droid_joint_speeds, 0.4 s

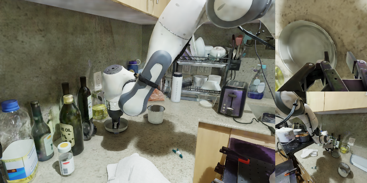R joints 19 42 -16 -106 -20 156 -11, 677 15 35, 19 -29 -94, -55 76 -35, 37. Camera 214 579 471, 50 -81 -31, -85 -53 2

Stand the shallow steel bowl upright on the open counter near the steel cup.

[-0.01, 0.01, 0.01, 0.01, -0.01, 0.00, 0.01, 0.58]
